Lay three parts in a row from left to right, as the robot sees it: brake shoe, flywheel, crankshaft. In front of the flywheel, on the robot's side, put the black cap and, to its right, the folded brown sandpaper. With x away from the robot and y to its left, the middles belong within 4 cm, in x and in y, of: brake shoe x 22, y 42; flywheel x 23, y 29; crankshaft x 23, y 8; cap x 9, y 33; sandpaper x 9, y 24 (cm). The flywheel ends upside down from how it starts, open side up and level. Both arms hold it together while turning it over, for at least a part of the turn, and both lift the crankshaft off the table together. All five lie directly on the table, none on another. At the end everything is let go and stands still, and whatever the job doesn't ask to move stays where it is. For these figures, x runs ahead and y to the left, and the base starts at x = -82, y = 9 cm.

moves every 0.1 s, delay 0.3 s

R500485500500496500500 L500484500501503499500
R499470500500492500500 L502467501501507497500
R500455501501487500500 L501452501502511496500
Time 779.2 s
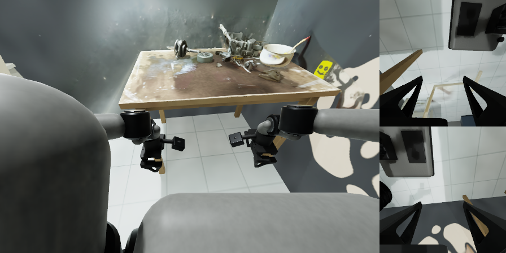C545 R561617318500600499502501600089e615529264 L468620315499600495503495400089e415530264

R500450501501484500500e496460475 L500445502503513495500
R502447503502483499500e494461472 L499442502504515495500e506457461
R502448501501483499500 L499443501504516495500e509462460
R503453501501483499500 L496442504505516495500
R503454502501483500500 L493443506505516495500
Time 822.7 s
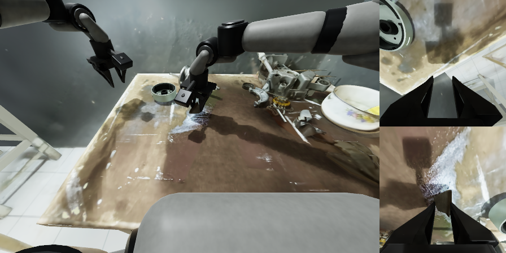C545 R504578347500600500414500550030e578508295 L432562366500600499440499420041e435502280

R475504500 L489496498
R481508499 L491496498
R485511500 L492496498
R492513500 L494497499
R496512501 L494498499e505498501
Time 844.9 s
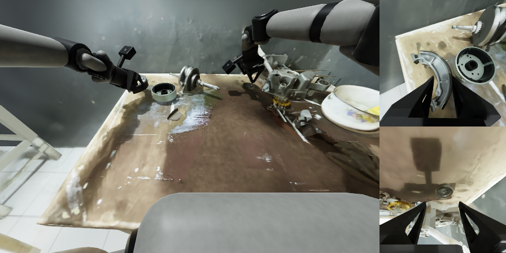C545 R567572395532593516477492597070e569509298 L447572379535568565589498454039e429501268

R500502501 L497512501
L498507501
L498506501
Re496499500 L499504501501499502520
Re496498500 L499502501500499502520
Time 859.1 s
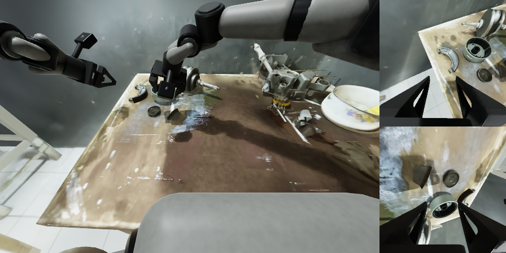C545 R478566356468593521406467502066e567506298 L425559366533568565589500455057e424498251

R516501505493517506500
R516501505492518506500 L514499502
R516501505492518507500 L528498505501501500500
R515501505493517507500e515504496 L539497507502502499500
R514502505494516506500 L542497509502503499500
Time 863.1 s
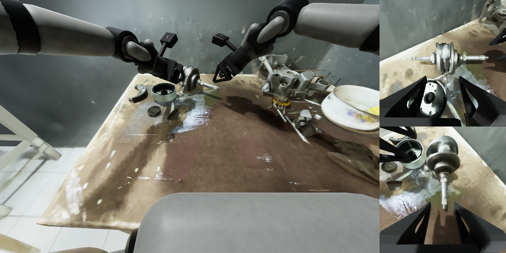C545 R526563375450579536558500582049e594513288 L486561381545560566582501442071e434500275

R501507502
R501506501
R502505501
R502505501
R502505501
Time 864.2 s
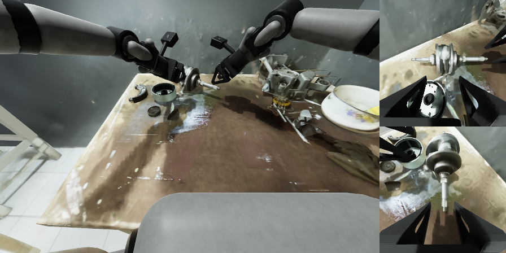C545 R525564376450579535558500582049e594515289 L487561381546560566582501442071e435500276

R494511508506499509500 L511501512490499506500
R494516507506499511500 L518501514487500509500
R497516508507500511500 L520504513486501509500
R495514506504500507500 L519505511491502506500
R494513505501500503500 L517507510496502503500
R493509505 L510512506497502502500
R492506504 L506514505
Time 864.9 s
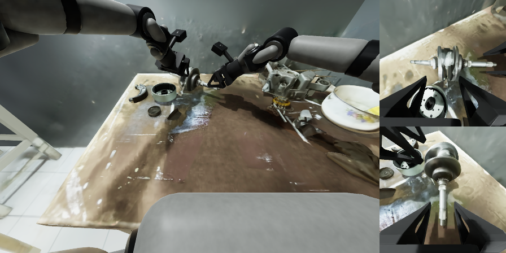C545 R521570380438566542557500583049e597522289 L491561389536575556584501445071e445500286

R495505503 L503512502
R497504503 L503508501
R498502502500501500460 L502504500500501500460
R499501501500501500460 L501502499500500500460
R500501500500500500466 L500502499499500500460
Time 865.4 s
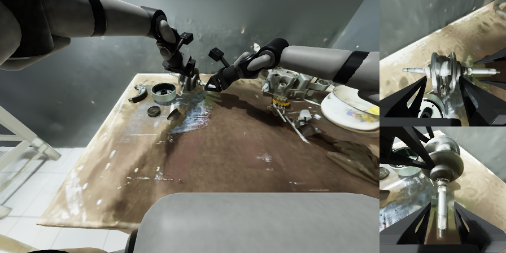C545 R519574382437565543556500583049e596526291 L495565392535577554583501444071e450502291

R501500500500500500479 L499501499499500501460
R501500500500500500479 L500501499499501500460
R500500500500500500479 L500500499500501500460
R500493500 L500494499
R501487500 L500487498
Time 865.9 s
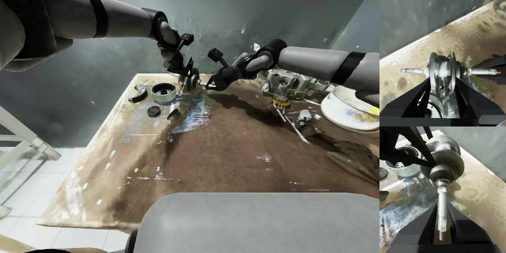C545 R518574382437565543557500582022e596526292 L496565392535577554583501444048e451503292

R504480498 L503482497
R506474497 L507475496
R512470499 L510470497
R513466500503501501490 L513466497504501500490
R508468504505501501490 L511467501505501500490
R502471508506501501490 L506471504506500500490
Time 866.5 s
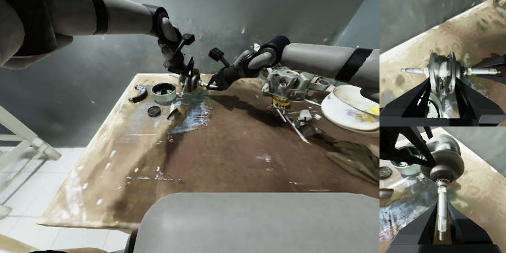C545 R519573379437567540556503583022e597524291 L497565390535580549583498444048e451502291

R499476509505500501490 L503475505505500500490
R499477508505500502490 L502476505505500500490
R499476508505501501490 L503476505505500500490
R499476509505501501490 L503476506505500500490
R500479508505501501490 L503479505505500499490
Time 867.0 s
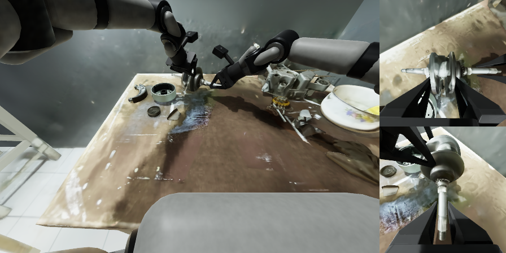C545 R522571378437568539556504583022e598522288 L499563388535580548583498444048e452501291

R500483507504501501490 L503483504504500499490
R499487505503500501490 L502487503503500499490
R499489504503500501490 L502489503
R499490504 L502491502
R499492503 L502493502
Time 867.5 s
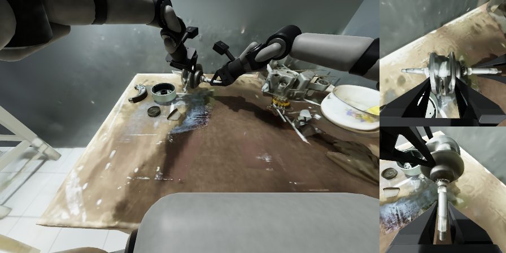C545 R522568379437567541556502583022e598521288 L499559389535579550583500444048e452500290

R499495502 L501496501
R499497501 L501498500
hold
hold
R506500494500501500490 L508501495500502500490
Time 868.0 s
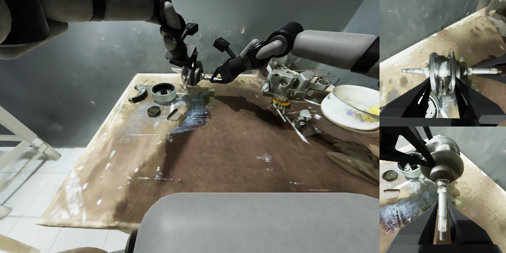C545 R522566380437565542556501583022e599520288 L499557390535578552583500444048e452499290

R514502488500503500490 L516502490
R521505484500505500490 L522505486499505500490
R522508482499507500490 L524508486499507501490
R521509482498507500490 L523509487499508501490
R521509482498507500490 L521509488499508501490
R520510483498507500490 L520509489499507501490
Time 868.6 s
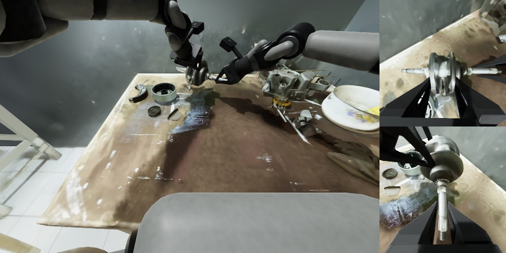C545 R527565376439564547560499580022e603519283 L505556387538577552581501441048e452498289

R519510484498507500490 L519510489499507501490
R517510485498506500490 L518510489499506501490
R516511486498505500490 L517510489499506501490
R515512487498504501490 L515511490498505502490
R514513487498504501490 L513513490498504502490
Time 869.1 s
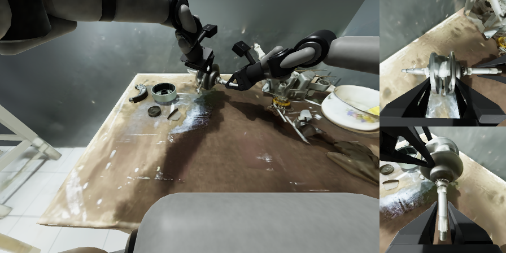C545 R536566369445564553569499572022e608516273 L516557382544576547573500432048e454498289

R512515488498503500490 L511515490498503501490
R509516490 L509516490
R506516492 L506517492
R505517493 L505518494
R503517494 L503518495
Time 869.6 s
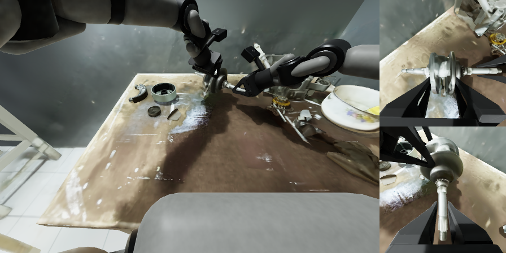C545 R542568364448564557573500568022e611514267 L522560378546577545569501427048e455498290

R502517494 L501517496
R502515495 L501515496
R502513496 L501514496
R501511496498499500529 L501512496498500501525
R501510496498499500529 L501510496498500501525
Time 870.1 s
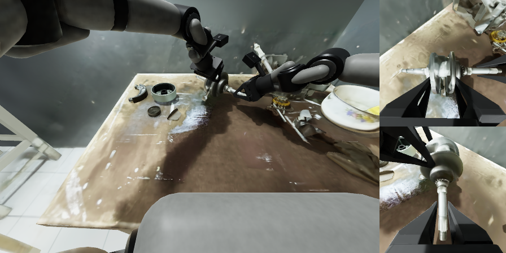C545 R543572363448564557574500568022e611515266 L524563377546577545569501427048e455499291

R502511494497499499524 L500511496498500501522e497507504
R503525488493500498506 L493527492494500503500e495510505
R503527487492500499500 L490535491493500503500
R501522489493499499500 L491526494495500503500
R501513494496500500500 L497510497
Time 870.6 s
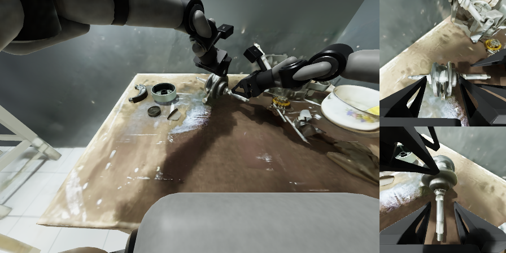C545 R543567365447560560573496568049e612514266 L527557378549573548568503427071e455498291

R506497491 L493495493
R512488485 L488484488
R520474480 L480470486
R523465480 L476461484
R525463482 L476461485
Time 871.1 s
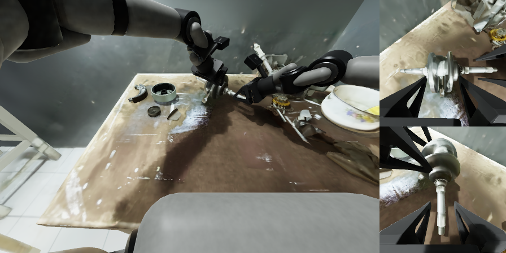C545 R546572361448564557574499568050e612514263 L524563375546577544568501427071e453500290

R524465484 L477462487
R519466487 L481466488
R517468490 L483469489
R513474491 L486475490
R512478492 L488478492
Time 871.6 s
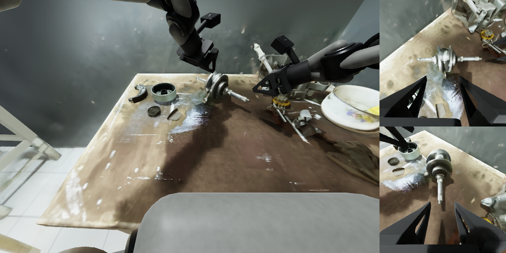C545 R557557352448565556574500567050e612505247 L512547368546577544568501427071e446491279

R507487495 L494487495
R501494498 L498494498
R499499499
R498499499
R498499499
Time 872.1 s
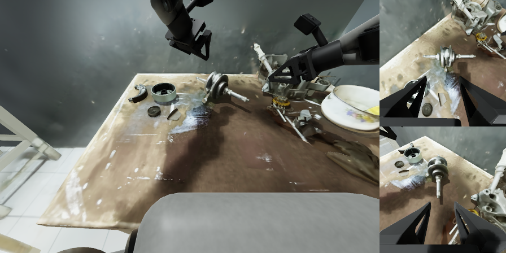C545 R563547348449564557574500567050e611501239 L507537365546577544569501427071e443488272

R498499499
hold
hold
hold
hold
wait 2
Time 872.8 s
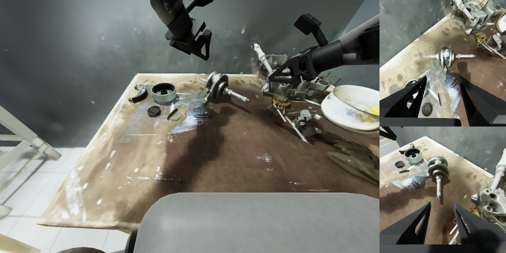C545 R563547348448564556574500567050e611501239 L507537364546577544568501427071e443488272

hold
hold
hold
hold
hold
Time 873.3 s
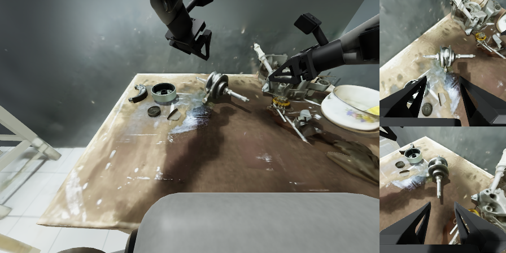C545 R563547348448564556574500567050e611501239 L507537364546577544568501427071e443488272

hold
hold
hold
hold
hold
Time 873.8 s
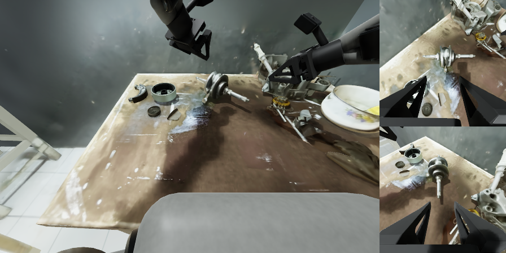C545 R563547348448564556574500567050e611501239 L507537364546577544568501427071e443488272

done
